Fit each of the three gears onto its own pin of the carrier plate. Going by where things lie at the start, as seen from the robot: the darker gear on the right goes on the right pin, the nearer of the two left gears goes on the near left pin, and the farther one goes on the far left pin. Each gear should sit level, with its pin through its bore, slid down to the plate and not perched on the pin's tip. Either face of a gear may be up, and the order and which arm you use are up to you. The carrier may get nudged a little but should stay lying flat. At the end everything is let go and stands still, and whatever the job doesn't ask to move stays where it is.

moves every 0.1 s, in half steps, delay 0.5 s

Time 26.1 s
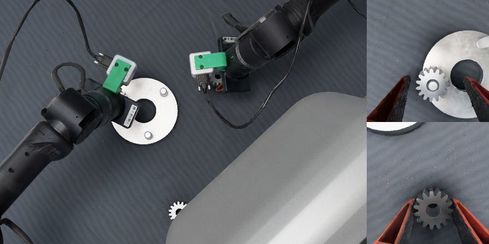C581 R522726313466594496489500599042 L472720300516593532589500455065

R492462503 L520506453
R473474497 L521506451499504499500
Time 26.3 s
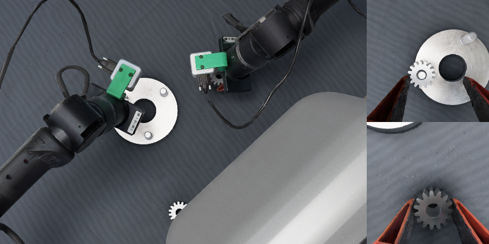C581 R522725313467594496489501599042 L475715295517593532589500454065

R453476489 L526506442500506500500
R433470481 L536506429499510499500
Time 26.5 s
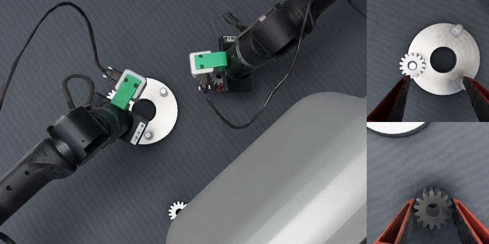C581 R522722312467594496490501599042 L477713290517593531587501451065

R450478486 L522508452499506499500
R450488486 L521506454500506500500
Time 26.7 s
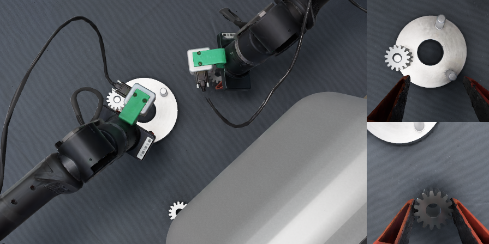C581 R520717312466594496489501599042 L481714283519593531585500447065

R443496485 L526506442499508501500
R429494483 L537506428499510499500
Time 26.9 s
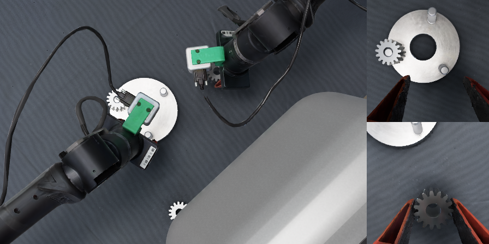C581 R519716312468594496490501600042 L482714280518593531584501447065

R450494483 L525506452499506499500
R463500487 L524506451499506499500
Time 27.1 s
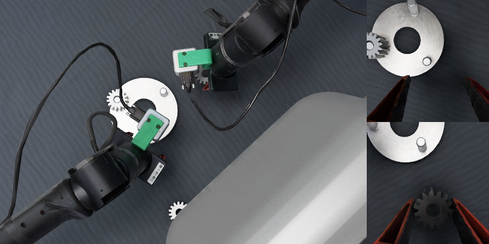C581 R512713310466594496489500599042 L486714273520593530582500443065

R469508493 L528506447500508500500
R467510494 L532506439499508499500
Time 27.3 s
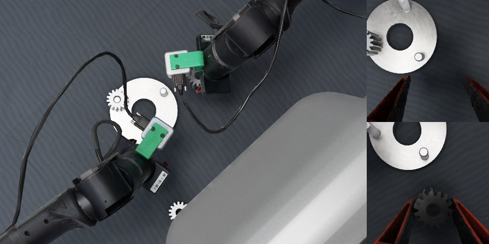C581 R510713309467594496490501599042 L487715270520593530581502442065

R473508491 L525506450499506499500
R481502494 L520504461499506499500
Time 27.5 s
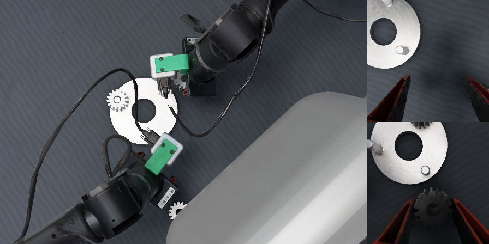C581 R504713308467594496489500599042 L491715264521593529579501439065

R490498496 L514504467
R494496500 L512504473500504500500
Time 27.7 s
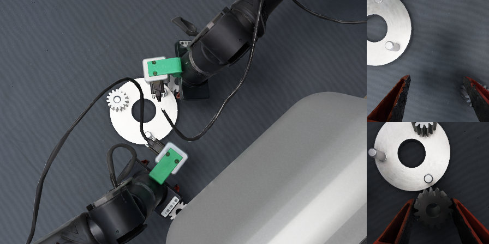C581 R501714307467594496489501599042 L493715260521593529578502437065

R496496502 L510502477
R496496502 L509502481
